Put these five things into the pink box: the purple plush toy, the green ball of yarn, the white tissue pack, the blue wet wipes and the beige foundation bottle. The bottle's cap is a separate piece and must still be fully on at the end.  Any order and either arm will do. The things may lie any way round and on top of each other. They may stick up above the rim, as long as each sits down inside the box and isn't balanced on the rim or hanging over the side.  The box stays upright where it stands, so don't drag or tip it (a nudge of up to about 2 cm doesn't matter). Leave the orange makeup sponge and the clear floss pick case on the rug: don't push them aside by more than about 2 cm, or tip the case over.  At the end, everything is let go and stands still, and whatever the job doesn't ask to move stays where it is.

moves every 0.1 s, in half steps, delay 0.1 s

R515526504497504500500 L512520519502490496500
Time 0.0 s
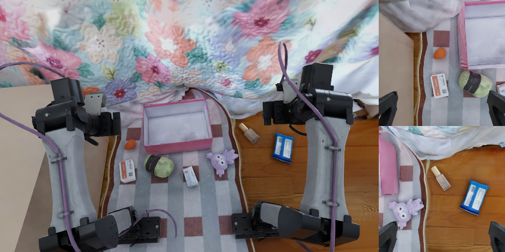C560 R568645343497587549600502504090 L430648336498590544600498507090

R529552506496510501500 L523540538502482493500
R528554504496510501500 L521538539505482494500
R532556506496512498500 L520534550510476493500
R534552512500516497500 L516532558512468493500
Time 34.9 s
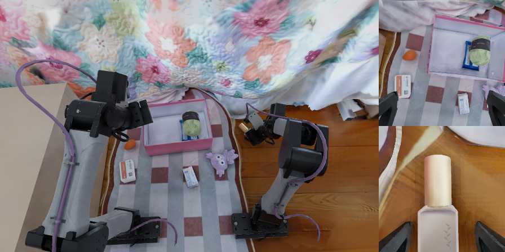C560 R567722367474589537581500558062 L454641339501586551596484524089

hold
hold
hold
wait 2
R501500502500500500460
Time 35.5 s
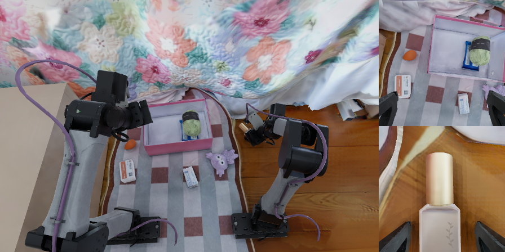C560 R567722366473589537581500558062 L454641339501586551596484524089

R501498502500500500460
R501498502500500500460
R501498502502500499469
R501498502502500499469
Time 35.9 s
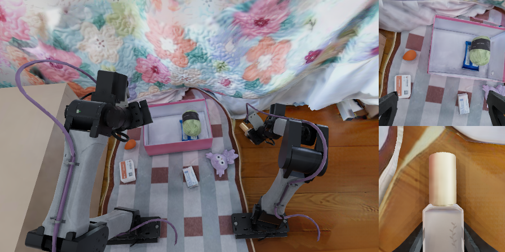C560 R567722366473589536581500558031 L454641339501586551596484524089

R501498502502500499469
R486470495502496499490
R472440486500490500490
R452398479503480500490
R442362479506472501490
R432344483510466500490
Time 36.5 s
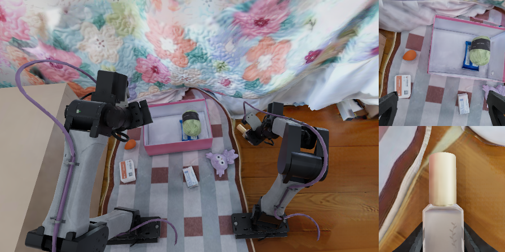C560 R561714362472591531577502564031 L454641339501586551596484524089

R427342482508460501490
R413356470505456504490
R403366463501454504490
R401392464499458506490
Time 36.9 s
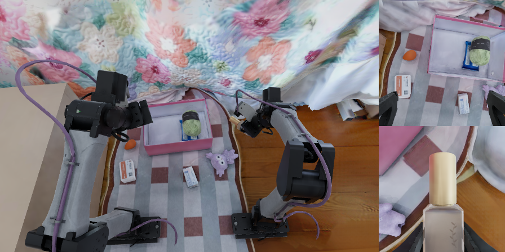C560 R549693360467590529563498578031 L454641339501586551596484524089

R406410470500464507490
R414426474500468507490
R437440482502478506490
R430454492505476506490
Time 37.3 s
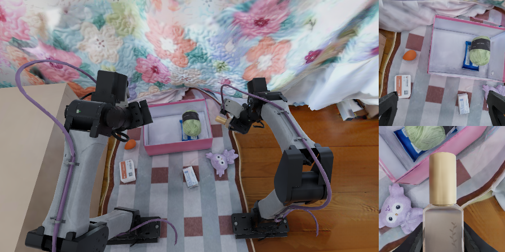C560 R535683356463591520548500588031 L454641339501586551596484524089

R420470500505476506490
R406478505505472506490
R424482509505478506490
R429492515505480506490
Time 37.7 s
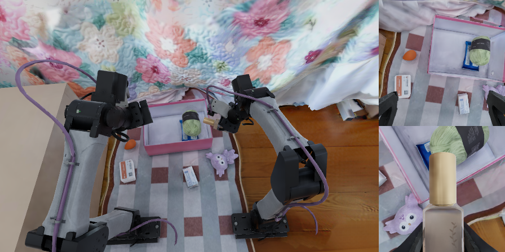C560 R523682355461591514535500594031 L454641339501586551596484524089

R426498518506478508490
R412502523506474508490
R422498523507478510490
R421496528510478510490
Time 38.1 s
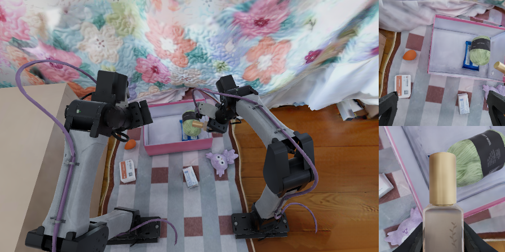C560 R513687355460592507525503597031 L454641339501586551596484524089

R417494529510476510490
R404498532510472510490
R417496526508476511490
R421500524508478511490
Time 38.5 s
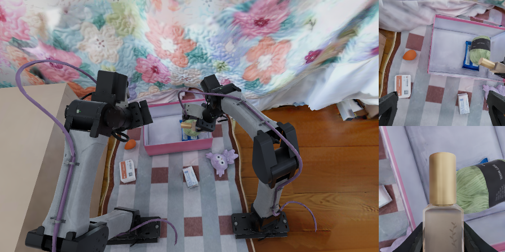C560 R501690358460592503513502599031 L454641339501586551596484524089

R419500525506478511490
R407502529506476511490
R402512523506474511490
R408522514503474510490
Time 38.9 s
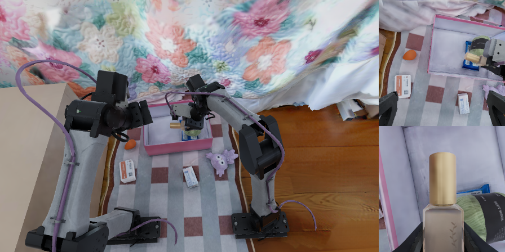C560 R489694362459591500503501600031 L454641339501586551596484524089

R412528513500474510490
R432516513501480512490
R439522508501482512490
R442532503503484510490
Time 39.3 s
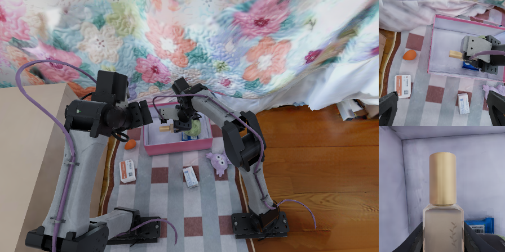C560 R480702362460591495493503600031 L454641339501586551596484524089

R435540506503484510490
R439534505504486512490
R450530507504490512490
R462520509505494514490
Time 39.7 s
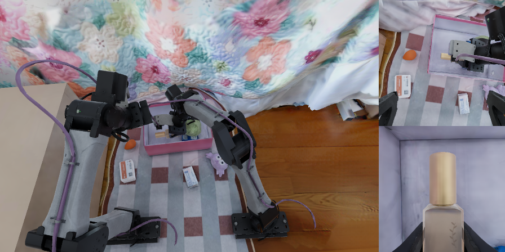C560 R474711361461592491487504599031 L454641339501586551596484524089

R464518509505496514490
R470524503504496512490
R473526497500496510490
R476524495499496508490
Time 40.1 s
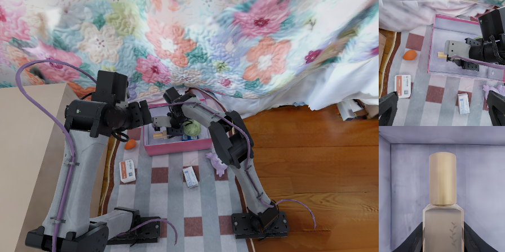C560 R472714362460591493486501599031 L454641339501586551596484524089

R477518499500498510490
R479516498500498510490
R479516498499498508490
R479516498499498508490
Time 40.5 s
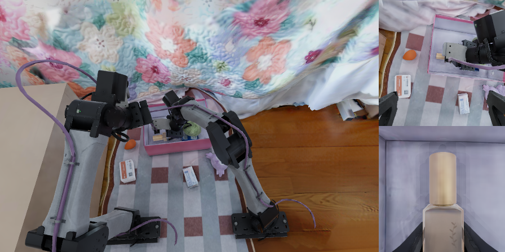C560 R471718362459591494485500599031 L454641339501586551596484524089

R479512498499500508490
R482506499499500508490
R483500498499500508490
R484498499499500508490
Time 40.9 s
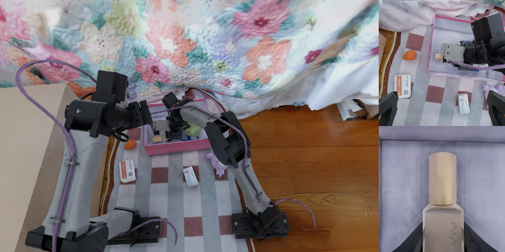C560 R470719362459591494485500599031 L454641339501586551596484524089

R486498498498500507490
R486498498498498507490
R486498498498498507490
R489498498498498507490
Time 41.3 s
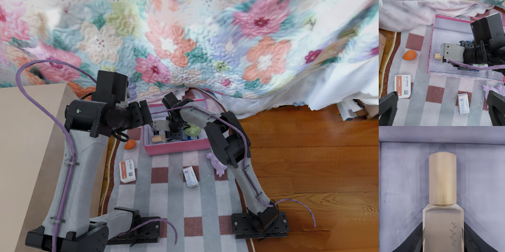C560 R469720361458590493485501599031 L454641339501586551596484524089

R491496502
R494496502
R497496502
R498496504
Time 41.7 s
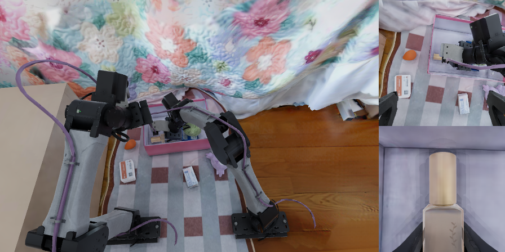C560 R468720361456589492485502599031 L454641339501586551596484524089

R498494504
R499494506
R501496504
hold
hold
